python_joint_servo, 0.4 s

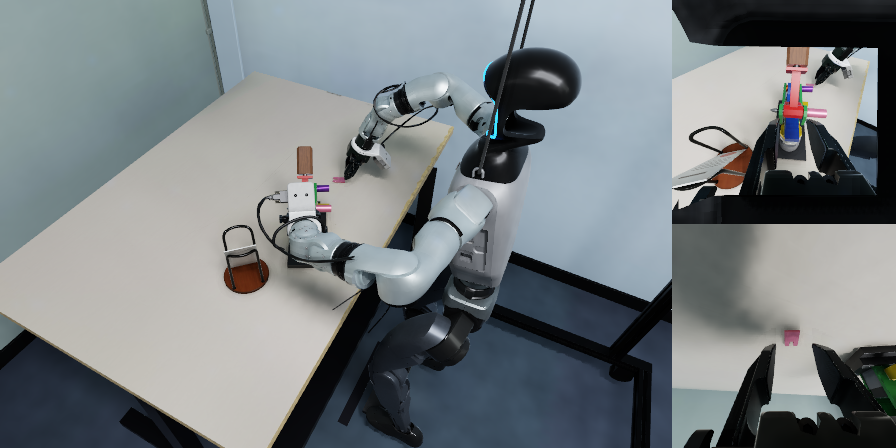R joints -101 -46 125 29 -61 -33 -6, 373 -134 35, 34 17 -92, -44 90 0, 40. L joints -37 98 -43 -7 -78 0 -40, 301 179 183, 54 -73 -41, -81 -59 0, 32. Camera -94 711 843, 35 -59 -73, -86 -52 1
right.servo_j([-1.764, -0.800, 2.182, 0.506, -1.062, -0.574, -0.108])
right.gripper.move(0.040)
left.servo_j([-0.651, 1.704, -0.751, -0.123, -1.365, -0.006, -0.704])
left.gripper.move(0.032)

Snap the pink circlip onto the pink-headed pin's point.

right.servo_j([-1.714, -0.752, 2.189, 0.578, -1.078, -0.545, -0.134])
left.gripper.move(0.034)
